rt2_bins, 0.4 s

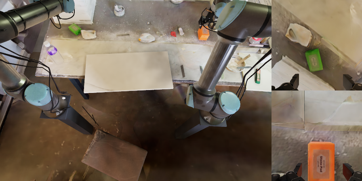R 648 -521 72, 0 0 -100, 0 100 0, 83. L 594 490 197, 21 10 -97, -61 79 -5, 88. Camera -311 -25 1015, 41 1 -91, 4 -100 1

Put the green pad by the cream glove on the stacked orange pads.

0 128 128 128 128 128 128 11 144 122 63 129 137 158 0
